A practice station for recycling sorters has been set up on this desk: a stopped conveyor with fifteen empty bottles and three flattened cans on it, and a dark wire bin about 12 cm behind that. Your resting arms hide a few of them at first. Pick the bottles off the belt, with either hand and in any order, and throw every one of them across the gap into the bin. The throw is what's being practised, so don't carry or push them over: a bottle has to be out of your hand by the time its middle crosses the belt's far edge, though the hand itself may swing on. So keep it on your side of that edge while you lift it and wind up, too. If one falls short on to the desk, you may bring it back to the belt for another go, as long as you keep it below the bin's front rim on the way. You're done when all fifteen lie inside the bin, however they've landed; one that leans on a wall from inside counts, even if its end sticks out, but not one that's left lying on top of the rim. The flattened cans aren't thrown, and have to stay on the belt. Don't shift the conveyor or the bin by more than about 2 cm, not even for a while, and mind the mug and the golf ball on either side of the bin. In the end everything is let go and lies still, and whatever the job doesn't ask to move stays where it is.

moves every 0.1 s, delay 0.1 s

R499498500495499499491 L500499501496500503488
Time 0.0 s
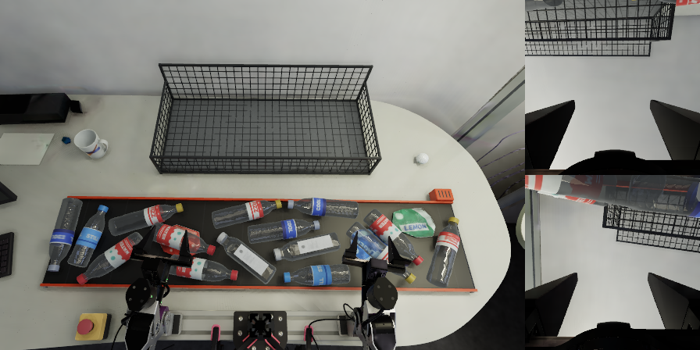C563 R582714309521512597403511519089 L435707311514501599401499514089

R499496500491499498491 L500499502492500507488
R498492501487498498495 L500497503488500510492
R497492503484497498500 L500496504487501511500
R496492505482497498500 L500496506486501511500
R497493506482497498500 L500496508485502511500
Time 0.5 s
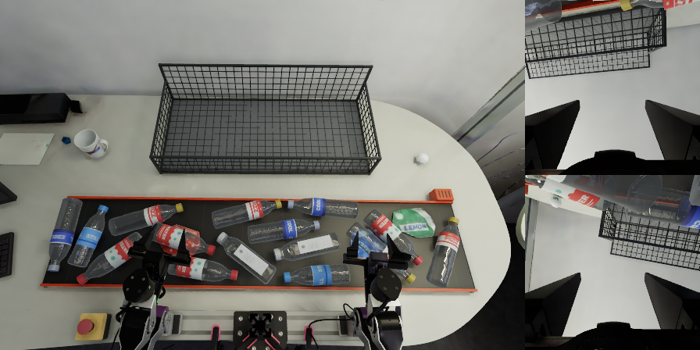C563 R581712309518531593403518513081 L435706312513520597402487516077

R504497505483499500500 L500498508486502510500
R512500503484501502500 L500498508488502509500
R525505499485505504500 L486505505486500506500
R532508496486507506500 L471510503484499503500
R537510494486510507500 L459512502483495501500
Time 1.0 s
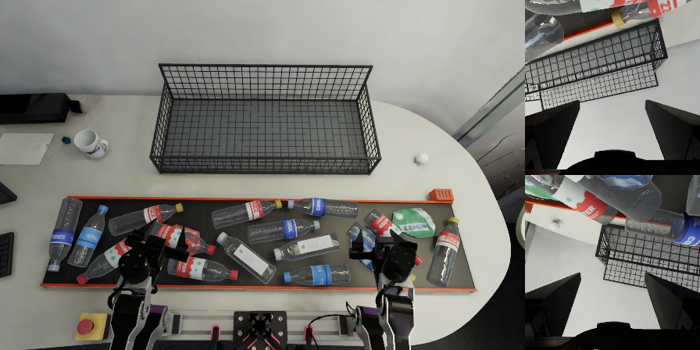C563 R586712310516554582402518507081 L431707314513544589406479525077

R537510494486510507500 L457513502483494501500
R536510495486509507500 L459513501483496501500
R535510495486509508500 L459514501482496500500
R535511494486509508500 L460514501482496499500
R534511494487509508500 L461514501483496499500
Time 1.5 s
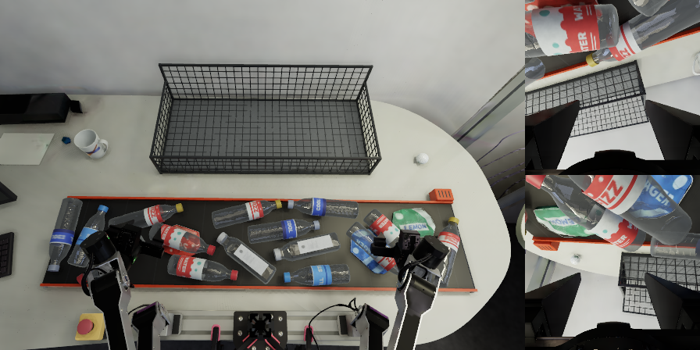C563 R602717308520573566402511517081 L412712314507567574405483525077

R534511495487509508500 L461514501483497500500
R533510495486508508500 L461514501483497500500
R533510495486508508500 L461514501483497500500
R534510494486508508500 L462514500483497500500
R535511494486508508500 L462514500483497500500
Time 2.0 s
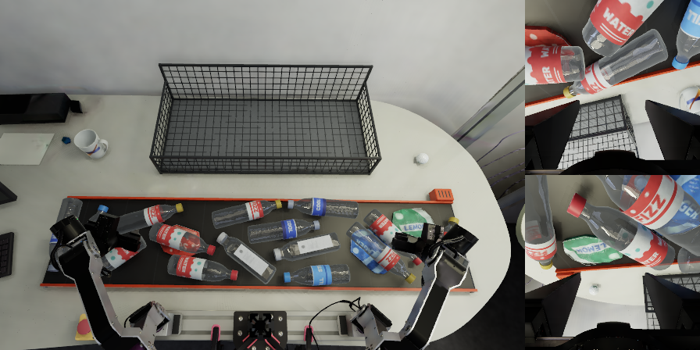C563 R617721305517587546404505527081 L395718314504584554404489524077

R535511494486508508500 L462514500483498500500
R534511494486508507500 L461514501483498500500
R534511494487508507500 L461514501483498499500
R534510494487508508500 L462514501483498499500
R534510494487508508500 L462514500483498500500
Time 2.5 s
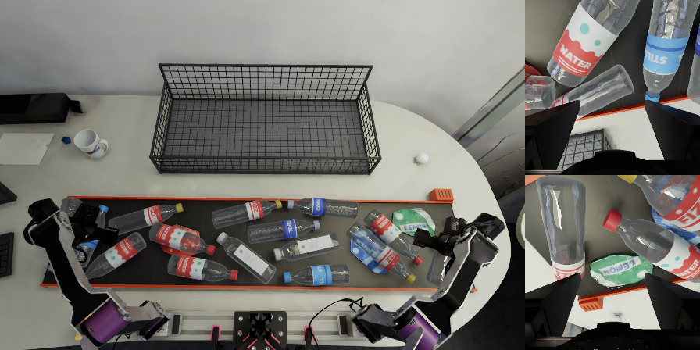C563 R632725303511596524407501537081 L377723313501596528403495523077

R522507496491505505500 L476510501490499500500
R519507497492505504500 L479509501491499500500
R518506495492505504500 L479508499490499500500
R521506496493505504500 L477509501490500500500
R514505496495504503500 L484508500493500500500
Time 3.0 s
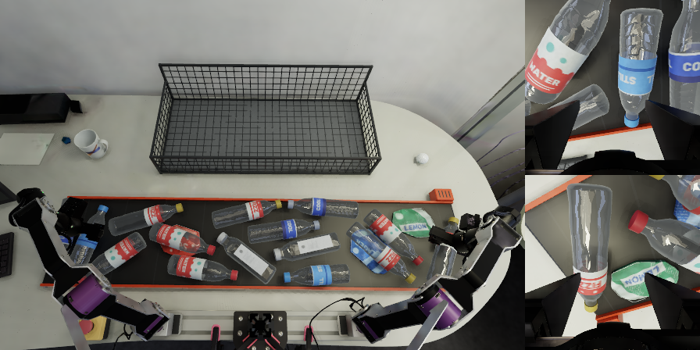C563 R642728302505599510410500543081 L365727313500599511402498521077

R512504497495504503500 L487506500495500500500
R511503496495503503500 L489505499495500500500
R512503497495503502500 L489505500495500500500
R510503496496503502500 L491506500495500500500
R508502497497503502500 L491505499496500500500
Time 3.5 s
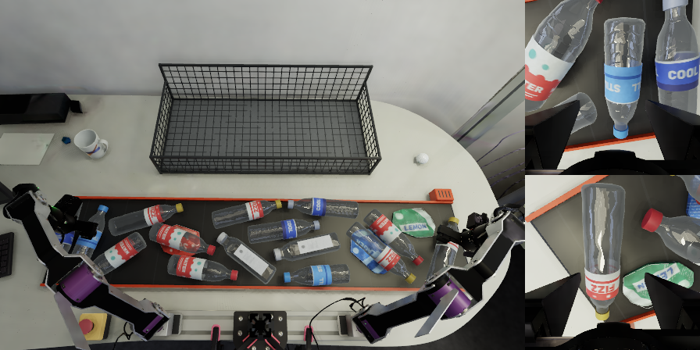C563 R647729301502600503411500546081 L360728313500600504402499521077

R508502496497503502500 L491505499496500500500
R509502496496503502500 L491505499496500500500
R508502497497503501500 L493504499496500500500
R505501498498502501500 L496503499
R502500497 L499502499
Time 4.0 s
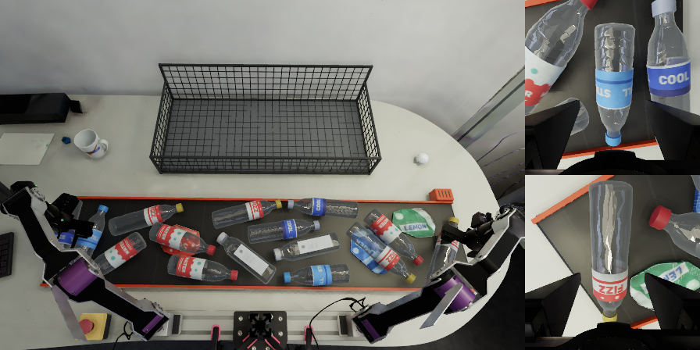C563 R650730301500600499412500548081 L357729313499600499402500520077

R501499497 L500502499
R501499497 L500502499
R501499497 L500502499
R501500498
hold
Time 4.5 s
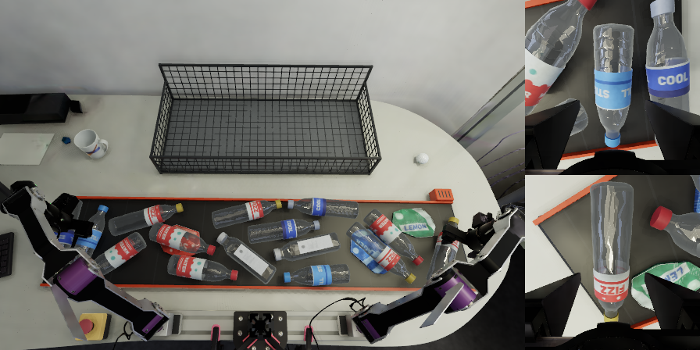C563 R650730300499600499413500549081 L357729313499600498402500520077

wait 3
R500510499 L500510500
R499519499 L501520501500499500500
R498526499 L502527500
R497528498 L502529499
R498529498 L502528498
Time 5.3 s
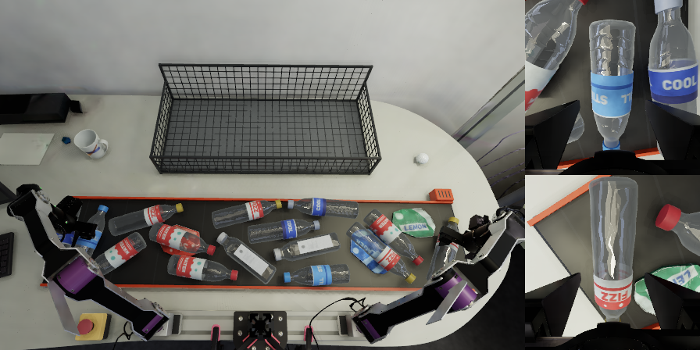C563 R650737300500600499413501549081 L357737314499600499402499520077

R497529498 L502528498
R497526498 L502525498
R497522498 L502522499
R498515499500500500460 L502515499499500499460
R498510499500500500460 L501509499499500499460
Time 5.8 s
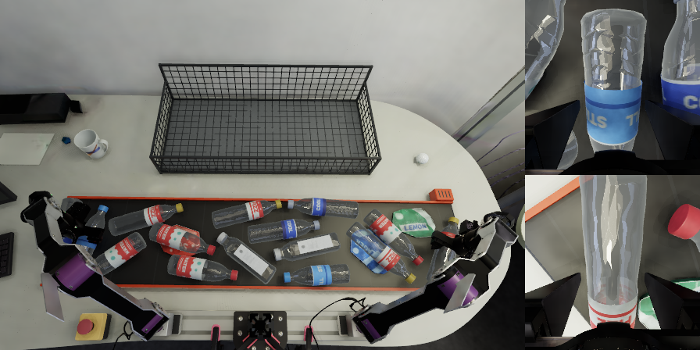C563 R650748300500600499413500549068 L357748313500600498402500520064

R499504499500500500460 L501503500500499500460
R499501499500500500460 L501500500500499500460
R498489499500500500460 L502487501500500500460
R497478500500500500460 L503475501500500500460
R491460502503502502460 L508458502504502503490
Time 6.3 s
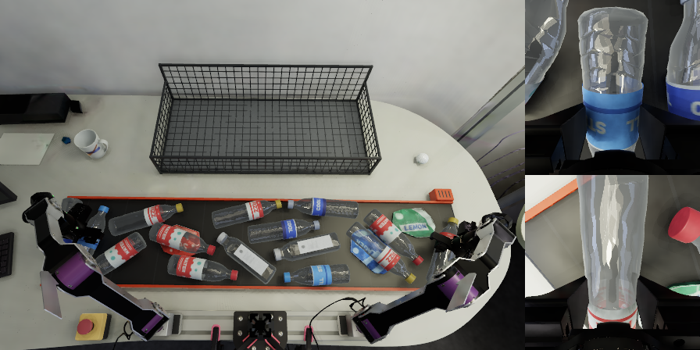C563 R648746299498600497413499549049 L358746312502600495402503519047

R488447507507503502490 L510445505508503506490
R483445510513504504490 L516443506512506510490
R482450510516506505490 L518449507515509512490
R480454508517507506490 L523454506516510512490
R478456508516507507490 L525456504516509512490
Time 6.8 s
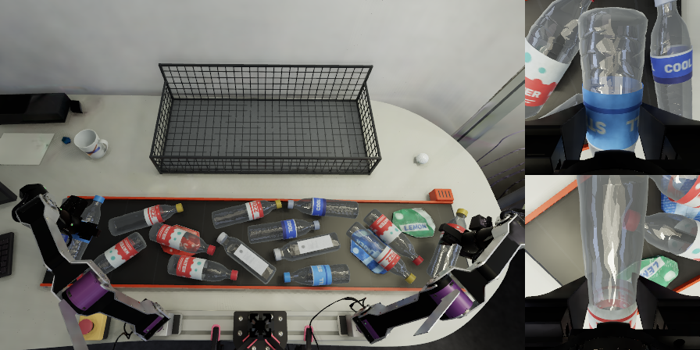C563 R640724302488598516419481555049 L364724314487598513405484528047

R476456508516507507490 L527457505516510512490
R475457508517507507490 L527457505516510512490
R473458508517507507490 L529458505516510512490
R472459508516507507490 L529459504516510512490
R470460508516507507490 L531459504516510512490
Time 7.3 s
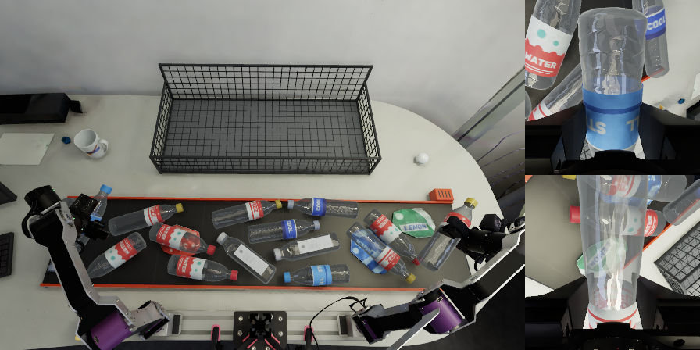C563 R628705307479588543431456557049 L376705316473588539416459535047

R470461508517507507490 L531459505516510512490
R468462507517506507490 L531460505516510512490
R468463507516506508490 L531461504516510512490
R467463508516506508490 L532461504516510512490
R467464508516506507490 L533461504516510512490
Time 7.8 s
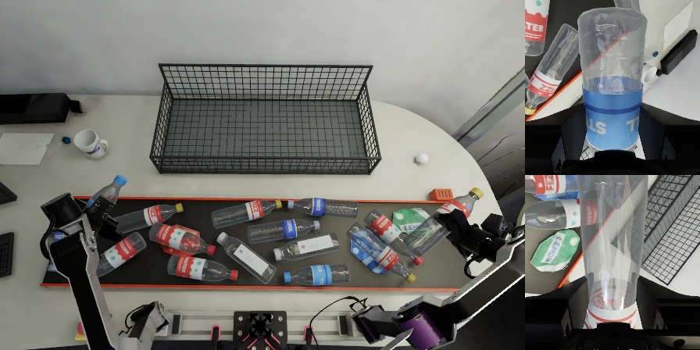C563 R614687311474569567447432550049 L390687319466569564432435534047

R466464508517506506490 L533461504516510512490
R464463508517505506490 L534462503516510512490
R463463508517505506490 L534463503516510511490
R462464508517505506490 L535463503516511511490
R461464508518504505490 L535463503516511511490
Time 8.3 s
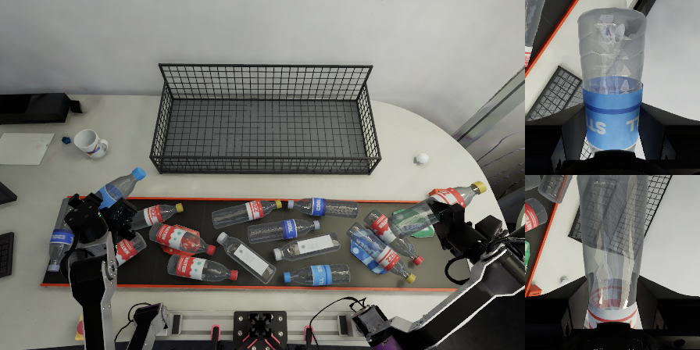C563 R601670315478546586466414537049 L405670321466544583452416525047

R460464507518503505490 L535464503516511511490
R459464506518503505490 L535464503516511511490
R460466505517504504490 L535465503515511511490
R459466505517504504490 L535465503515511510490
R458466505517503505490 L535465503515511510490
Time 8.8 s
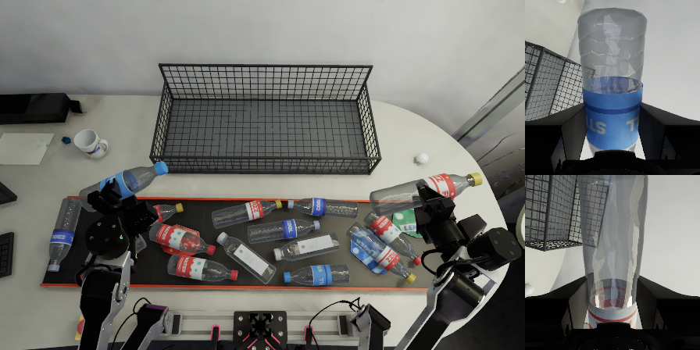C563 R586653320487518598481403515048 L421652323474515595474404508047

R459467505517502506490 L532467503515511510490
R461469505517501506490 L530469502515511510490
R464473504517501507490 L526473501514510510490
R467477503516501508490 L524476501514510510490
R470481503516502508490 L521479501514510510490
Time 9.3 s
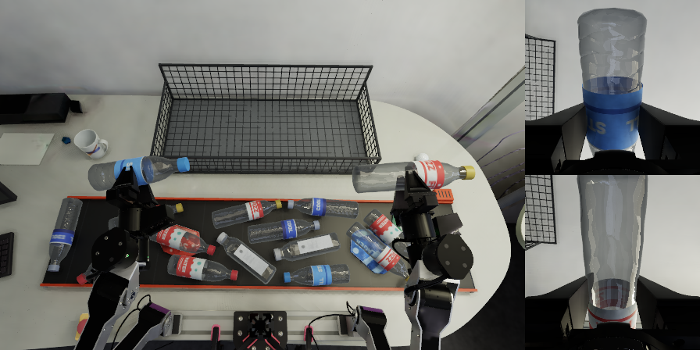C563 R573638323499488599494401488049 L434638325490487599493401487047

R473483503516502508490 L518482501514510510490
R475487503517499504519 L514485501517506506519
R478490503519497500519 L509487501520501502519
R487499504511498499516 L507497502512500500516
R493506504 L505505503
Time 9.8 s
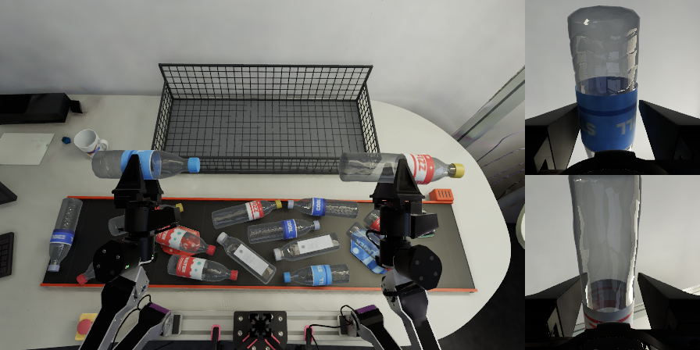C563 R565630323503460592500408460066 L440630325500460592500408460064

R497504501 L502503501
L501499499
L501498498
L501498498
hold
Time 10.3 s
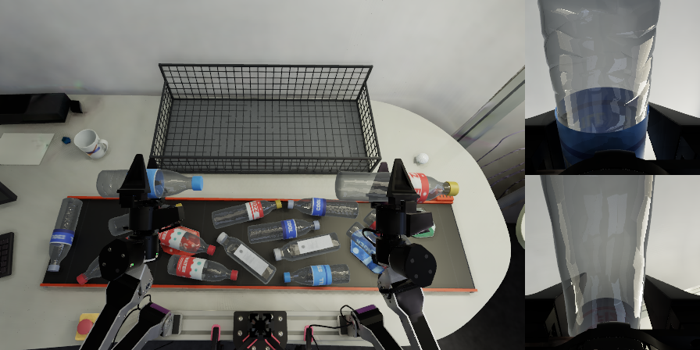C563 R565631324502461592500408461066 L441631325500461592500408461064

hold
hold
hold
R500502500492500500460 L501503500492500500460
R499505501485500500460 L502506500484500500460
R499501498483499501460 L502502498482501500460
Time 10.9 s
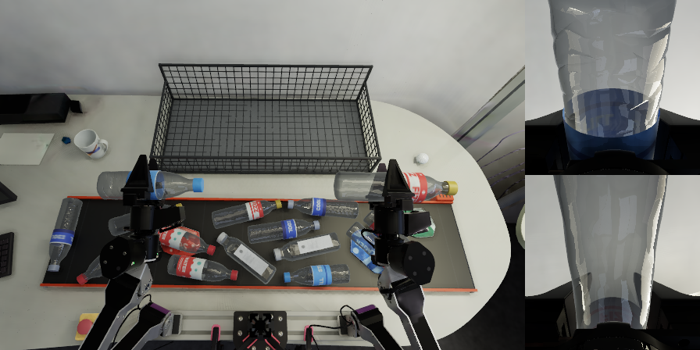C563 R564635325502473596498404473049 L441634326500473596501404473041

R499497497483499502460 L501498497483501499461
R499499498483500501460 L501500498482500499461
R498500500482500501460 L503503500481500500461
R498502501482500501490 L504503501481500500490
R498501501482500501490 L504503501481500500490
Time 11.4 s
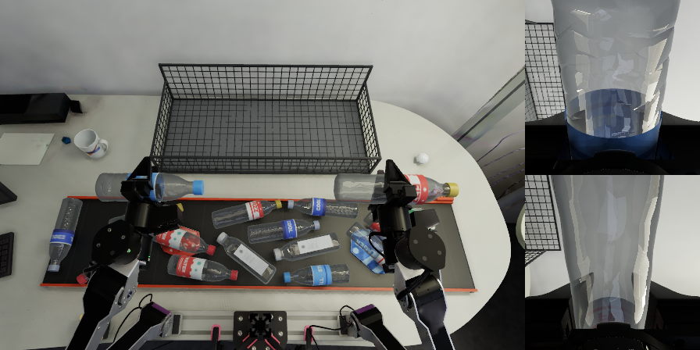C563 R564637324502503600500400503049 L442636325500505600501400505041

R498502501482500501490 L504503501481500500490
R498502501482500500490 L503503502481500500490
R497502502482499500490 L503503502481500500490
R497502502481499501490 L503503502481500500490
R497503503481500501490 L503504503481500500490
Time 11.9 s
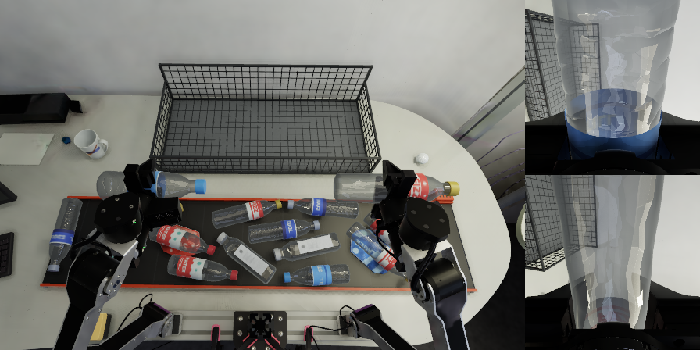C563 R563640323501535594500406535049 L443639324501538593501407538041

R498503504482500501490 L503504503481500499490
R498503504481500501490 L503504504483499499490
R499504504481501501490 L502503504485499500490
R499504518485501501490 L502505517487500500490
R499506532488501501490 L501506530489499499490
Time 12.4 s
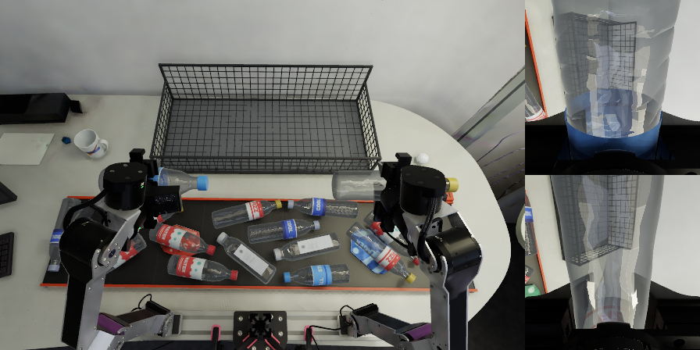C563 R562642324501562579500421562049 L444642325501562579502421562041

R500493549502501501519 L500492548502499500525
R501478559514500501519 L501478558514499500525
R501469559520500501516 L501468559520499499521
R503467556521501501500 L499467556520499499505
R502485534511501501515 L496486533511499499517
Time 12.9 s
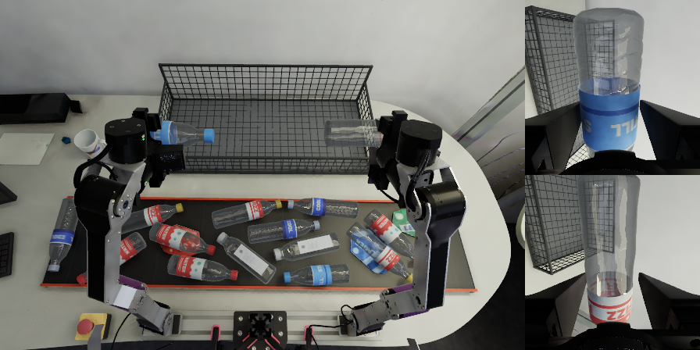C563 R562631349501544590500410544066 L445630349501544590501410544065

R501506514500501500514 L493507510500498499516
R500517501494500500508 L488521491493497498509
R500519498493500501500 L484523485492496497500
R500524496492500501500 L481527483491495497500
R499526496491500502500 L481529484491495497500
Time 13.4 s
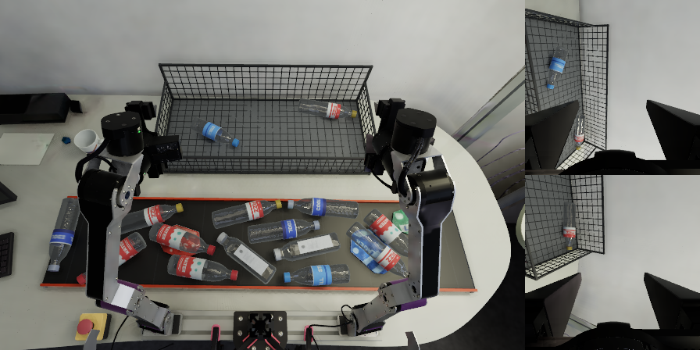C563 R562637352502548588500412548079 L440638349498550587496413550080

R499528495491500502500 L481530484491495497500
R499528496491501501500 L480530483491495496500
R499529495490501501500 L481530482491494496500
R499529496490500502500 L480530483491494497500
R500530495490500502500 L481530483490495497500
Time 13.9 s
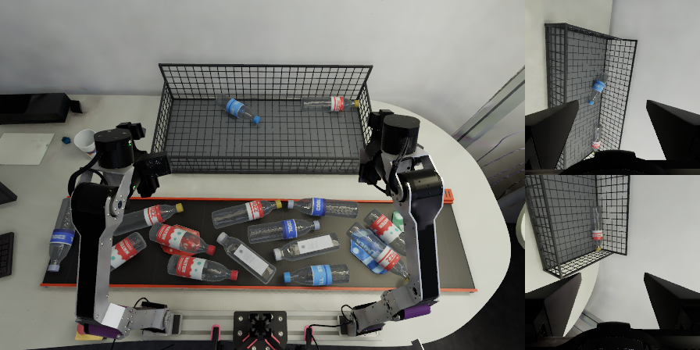C563 R561649351502560580502420560079 L431651342494562578488422561080

R499530495490501501500 L481530483490495497500
R499529495490501501500 L481530482490494496500
R499529495490501501500 L481530482490494496500
R500529495490501502500 L481530482490494496500
R499530495490500502500 L481530482491495497500
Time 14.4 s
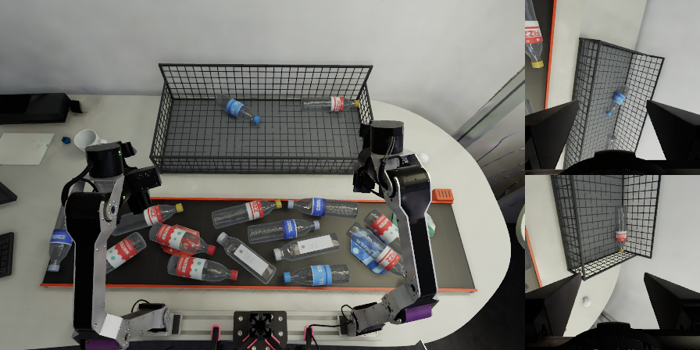C563 R560663349502572570503430572079 L423665335492573568478432570080

R499530495490500502500 L481531482491495497500
R499530495490501501500 L481531482490494497500
R500529495490501501500 L482530483490494496500
R499530495490501501500 L482530483490495496500
R499530496490501502500 L482530482490495497500
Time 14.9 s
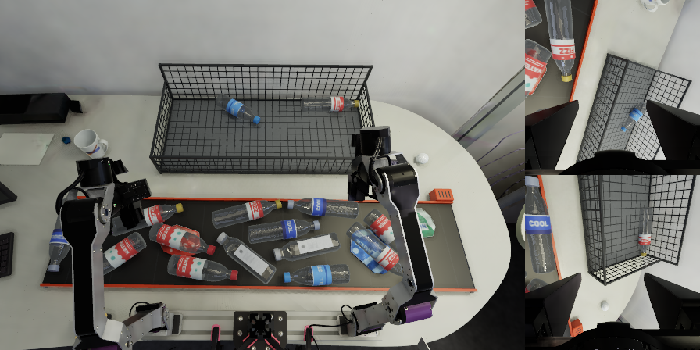C563 R560675347501581559504441581079 L414678328491583556469444577080

R499531496490501502500 L482531481490494497500
R499532496489501502500 L483530482490495496500
R500532496489501501500 L482530482490495496500
R500531497490502501500 L482530482490494496500
R500532496489502502500 L483531482490494496500
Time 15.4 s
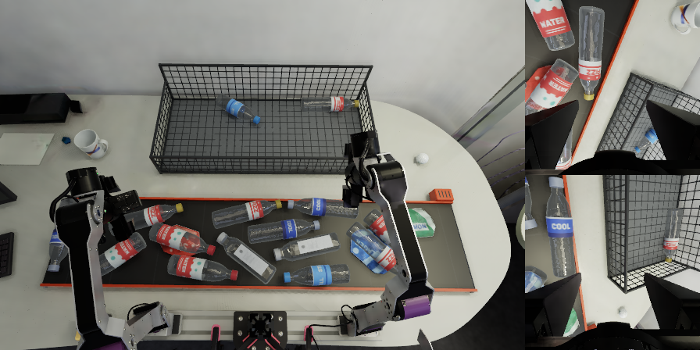C563 R559689345501589546505454589079 L405692320490590542461458582080

R499531496489501502500 L483531482490494496500
R500531496489501502500 L483531482490495496500
R500531495490501501500 L483531483490495496500
R500531495490502501500 L482531483490494496500
R499531496489502502500 L483531483490494496500
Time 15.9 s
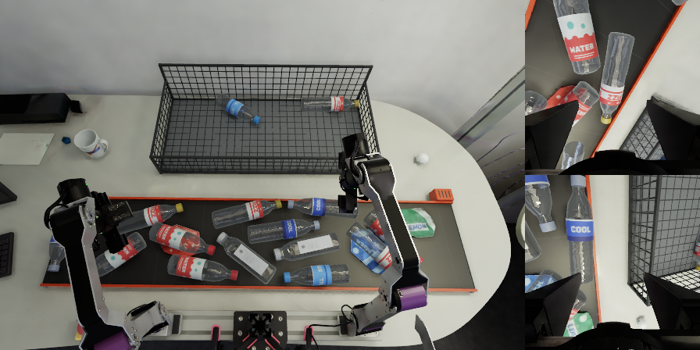C563 R558702343500595532506468595079 L397705312492596527453472584080

R499531497489502502500 L483531483490494496500
R500531496489502501500 L483532483490494495500
R500531495490501501500 L482532483490494496500
R500531495490501502500 L482531482490494496500
R500529496490502502500 L484529483490495496500
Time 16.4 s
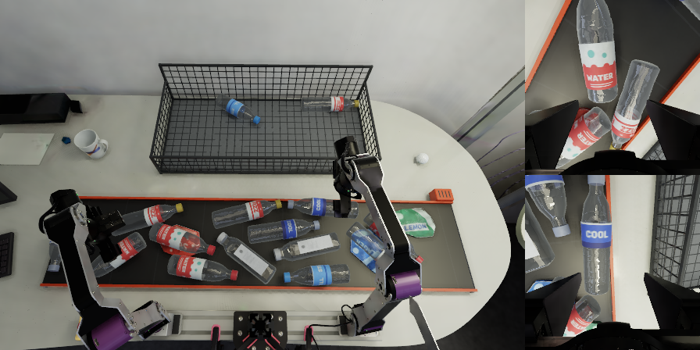C563 R557715342499598517506483598079 L389718305496599513444487582080

R501520498493502501500 L490520488493496497500
R500517498494501501500 L492518491494497497500
R500515498494501501500 L491516491495497498500
R500514498495501501500 L491517490495497498500
R500513498495502501500 L493514491495497497500
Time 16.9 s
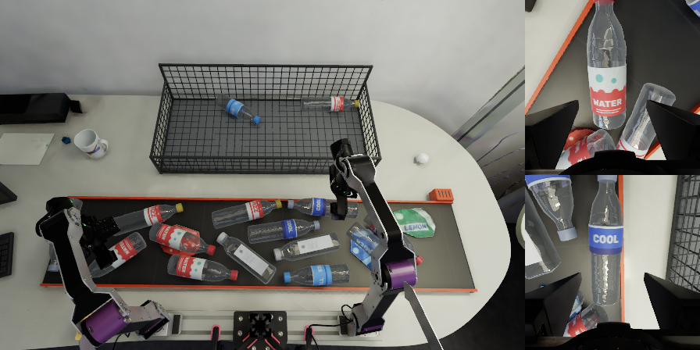C563 R557723341499600508507492599079 L384727301498600504440496580080

R501509498497502501500 L496509494497498498500
R501508498497501501500 L498506496
R501509498497501501500 L499503498
R500510498496501502500 L499502498
R500510498496501502500 L499502498
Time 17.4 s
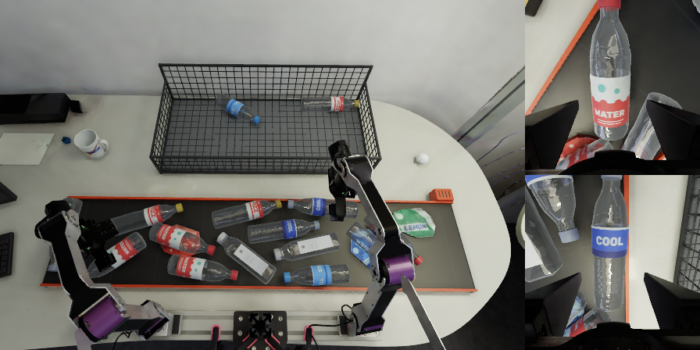C563 R557727341499600504507496600079 L383729300499600502439498579080

R501509498496501501500 L499502498
R501508498497501501500 L500502498498499499500
R501506499 L500501498
R501503499
hold
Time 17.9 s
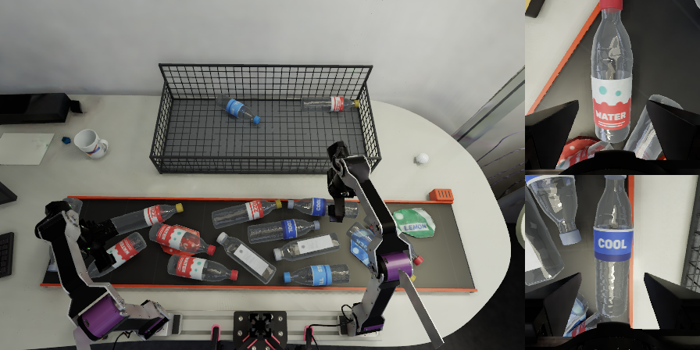C563 R557729340498600502508499600079 L383730299500600500439500579080

hold
hold
R500511500 L499510500
R500521500 L499519500
R500528498 L501526499
R500529497 L502528498
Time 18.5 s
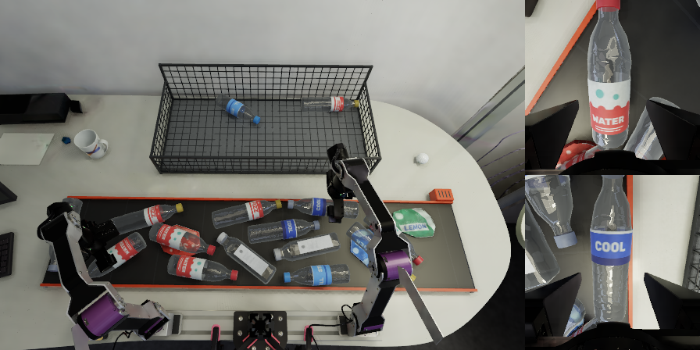C563 R557735341498600502508498600079 L382735299499600501439499579080

R500528497 L502528498
R499527498 L502528498
R499524498 L502525498
R499522498 L502522498
R499515498498501500460 L502515499500500500460
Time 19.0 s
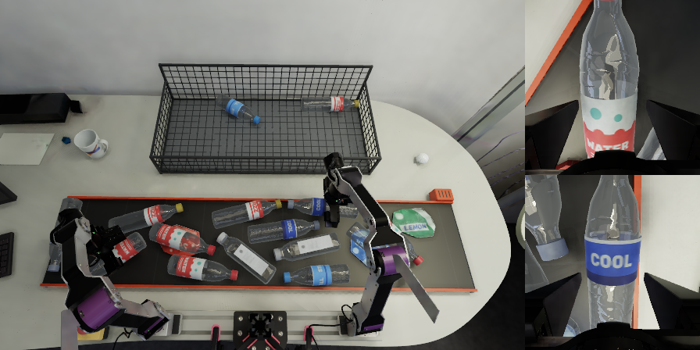C563 R556747341497600502508498600079 L382746299500600501439499579080

R500510498498501500460 L502510499500500500460
R500503499499500500460 L502503499500500500460
R499500499500500500460 L501500500500500500460
R500488499500500500460 L502489500500500500460
R500476499500500500460 L502477500500500500460
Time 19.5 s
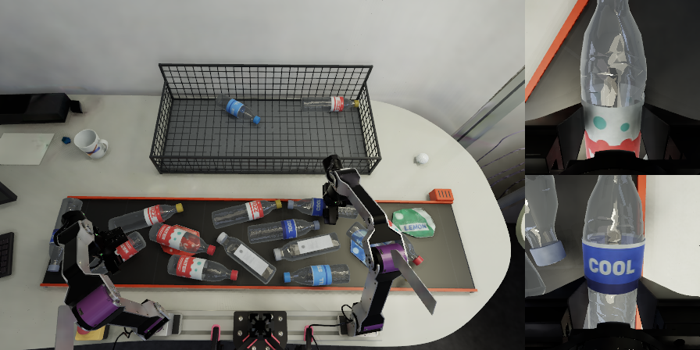C563 R557748340498600500508501600049 L383747298501600499439501579051

R500458498504500500460 L505458504504501502460
R500443502510500500490 L507446509509502504490
R501442501516500499490 L511444511516504506490
R502447501521500499490 L513447512520505507490
R501451498522500499490 L516450511521505508490
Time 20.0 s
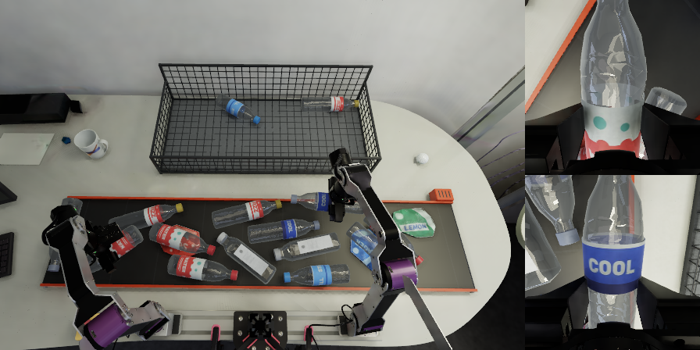C563 R558727340498599516509485598049 L387727301496599514442486580051

R501454494521500499490 L518451511521505508490
R501454494521500499490 L520452511521506508490
R502453494521500499490 L521452511521506508490
R502453493521500499490 L523453511521505508490
R502453493522500499490 L524453511521506507490
